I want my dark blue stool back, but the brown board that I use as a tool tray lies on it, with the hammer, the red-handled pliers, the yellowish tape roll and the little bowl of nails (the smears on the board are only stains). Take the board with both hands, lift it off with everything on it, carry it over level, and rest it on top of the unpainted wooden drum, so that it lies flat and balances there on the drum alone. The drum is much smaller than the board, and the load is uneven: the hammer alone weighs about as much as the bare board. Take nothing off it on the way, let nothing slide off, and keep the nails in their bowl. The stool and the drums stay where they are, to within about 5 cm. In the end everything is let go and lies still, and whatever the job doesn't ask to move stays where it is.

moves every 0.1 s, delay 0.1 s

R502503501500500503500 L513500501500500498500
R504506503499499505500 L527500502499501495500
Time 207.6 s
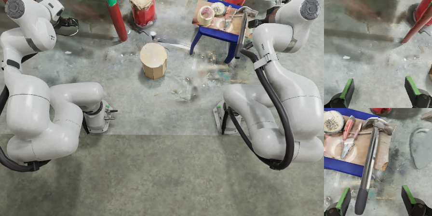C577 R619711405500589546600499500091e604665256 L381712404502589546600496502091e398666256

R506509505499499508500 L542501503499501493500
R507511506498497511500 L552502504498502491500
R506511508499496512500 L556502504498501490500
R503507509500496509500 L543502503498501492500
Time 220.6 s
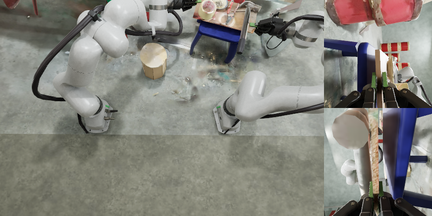C577 R622738426401502516502600499010e673676313 L555738465596518520519402496013e439671365

R500494499 L498494492502502501490
R500494499 L498494492502502501490
R500494499 L498494492502502501490
R500494499 L498494492502502501490
R500494499 L498494492502502501490
R500495499 L498495492502502501490
R501496501 L498497493
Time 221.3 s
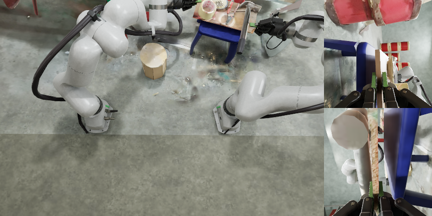C577 R622737425401501515501600499010e673676313 L554737465596518519519402496013e439671364

R501498502 L499499494
R502499503 L499501494
R503500504 L500502495
R503500504 L500502495
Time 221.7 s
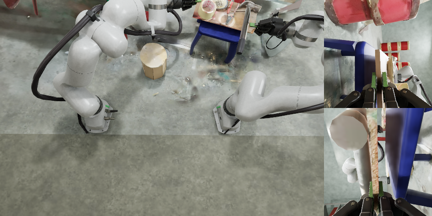C577 R621737425401500514500600500010e673676313 L554736464596518519519402495013e438669363

R503500504 L500502495
R503500504 L500502495
R503501504 L500502495
R503501504 L500502496
R503501504 L500502496
R503501504 L500502496
R503501504 L500502496
R501496500500500500490 L498497494501500501490
R498491496500499500490 L497492493501499501490
R495480492500498500490 L492481486501497501490
R492471488500496500490 L488473480500496501490
R486463483499495500490 L480466472500495501490
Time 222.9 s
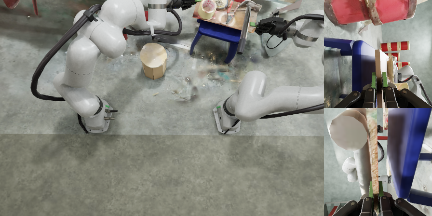C577 R621732424401499512499600501010e673675311 L553732462596519520520402495013e436665360

R481460480499495499490 L473463467500494500490
R472461477499494499490 L464463463499493500490
R466463475498494499490 L457465460499492500490
R462473477498495499490 L454473462499493500490
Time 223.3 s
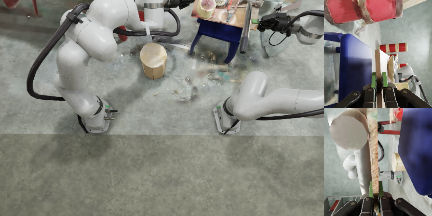C577 R616721419400499507499600502010e670672306 L547721454595518524520402495014e429656352

R460481478497496499490 L453480465499493500490
R461488480497496500490 L455486469499494500490
R461494482498497500490 L456491472499494500490
R460498484 L456494475500495500490
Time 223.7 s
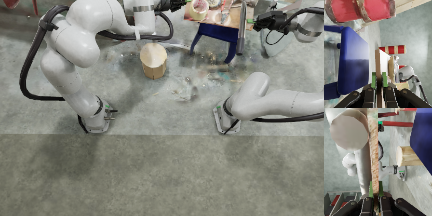C577 R604713412400500500500600501010e664666302 L532714443594519529521402497014e417646340

R459500485498499500490 L455494477500495499490
R468502491 L465495485500495499490
R467503492 L464494487501496499490
R465504492499501500490 L463494488501496499490
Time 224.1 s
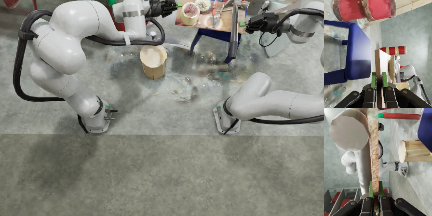C577 R593712406400500496500600500010e661664299 L521714435593520531522402498014e408641332

R461504491 L458493487501496499490
R470504495 L468492492501496498490
R468504494 L466490492501497498490
R465504493501502501490 L464489492501497498490
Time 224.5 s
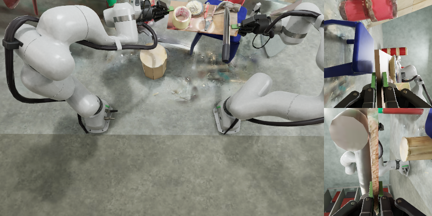C577 R583712403400501494501600499010e659662298 L510715430592521533523403499014e400640326

R460504492502503501490 L459488491502498498490
R456503490502503501490 L455486490502498497490
R454502489502503501490 L453485489502499497490
R454502488502503501490 L454484489501499497490
